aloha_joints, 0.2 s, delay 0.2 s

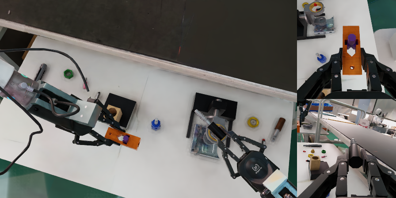R joints 39 -25 -66 63 21 -75 -72, 402 -151 312, 57 82 6, 79 -57 25, 22. L joints -127 39 111 -62 31 86 6, 341 110 303, -9 -71 -69, -99 13 -1, 32. Camera 232 5 931, 34 7 -94, 20 -98 0
[-2.224, 0.689, 1.944, -1.075, 0.542, 1.505, 0.103, 0.34, 0.681, -0.445, -1.159, 1.091, 0.364, -1.314, -1.262, 0.23]

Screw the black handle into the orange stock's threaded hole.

[-2.224, 0.689, 1.944, -1.075, 0.542, 1.505, 0.103, 0.00, 0.794, -0.479, -1.160, 1.053, 0.148, -1.366, -1.128, 0.00]
